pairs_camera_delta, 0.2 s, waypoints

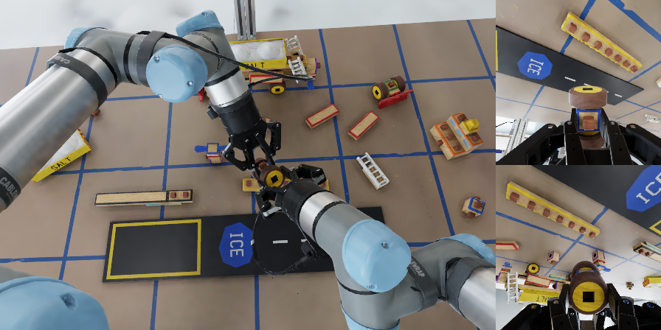R 53 28 660, -35 -28 89, -84 52 -16, 51. L 38 12 684, 40 80 45, 84 -51 16, 32. Camera 807, -6 -39 -92

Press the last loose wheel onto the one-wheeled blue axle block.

R: position x=+1 y=+1 z=-2 rotation rx=-0.3 ry=+0.6 rz=-0.2 grip=+24 | L: position x=+0 y=+0 z=+0 grip=-32
